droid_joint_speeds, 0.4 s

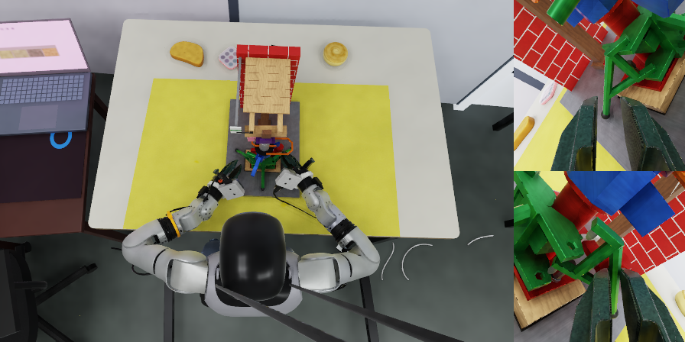R joints -18 -51 31 -17 1 7 -4, 336 -90 79, 84 52 -18, 47 -52 71, 8. L joints -31 57 -56 -26 -6 16 20, 308 48 69, 81 -55 -19, -50 -48 -72, 17. Camera -5 0 1024, 30 -1 -96, 0 -100 1

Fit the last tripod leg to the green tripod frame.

[0.00, 0.00, 0.00, 0.00, 0.00, 0.00, 0.00, 1.00, 0.00, 0.00, 0.00, 0.00, 0.00, 0.00, 0.00, 0.79]
